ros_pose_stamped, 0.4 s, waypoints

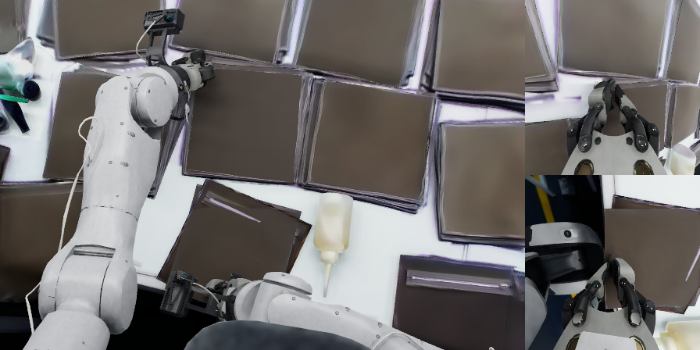R 222 102 25, 3 44 -90, 100 -9 -1, 8. L 633 206 21, 60 -29 -74, 10 -90 42, 0. Camera 190 16 1284, 20 4 -98, 19 -98 0
right_pose: {position: {x: 0.2217, y: 0.1024, z: 0.0252}, orientation: {x: -0.719, y: -0.657, z: -0.165, w: 0.158}}
right_gripper: {position: 0.0082}
left_pose: {position: {x: 0.6331, y: 0.2065, z: 0.0211}, orientation: {x: 0.927, y: 0.115, z: 0.302, w: 0.191}}
left_gripper: {position: 0.0000}

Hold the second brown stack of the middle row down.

right_pose: {position: {x: 0.2235, y: 0.1034, z: 0.0262}, orientation: {x: -0.719, y: -0.656, z: -0.167, w: 0.159}}
right_gripper: {position: 0.0000}
left_pose: {position: {x: 0.6334, y: 0.2056, z: 0.0211}, orientation: {x: 0.927, y: 0.115, z: 0.301, w: 0.192}}
